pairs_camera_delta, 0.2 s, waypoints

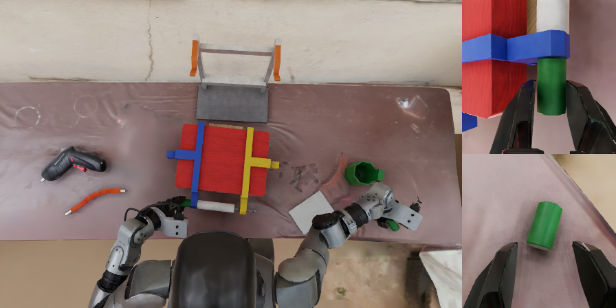R 485 203 824, 52 55 66, -61 77 -16, 43. L -139 141 765, 53 -25 81, -12 92 36, 23. Camera 860, 2 -17 -98

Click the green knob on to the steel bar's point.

R: position x=+9 y=+6 z=-3 rotation rx=-2.1 ry=+1.7 rz=-0.8 grip=+1 | L: position x=+0 y=+0 z=+0 grip=-23
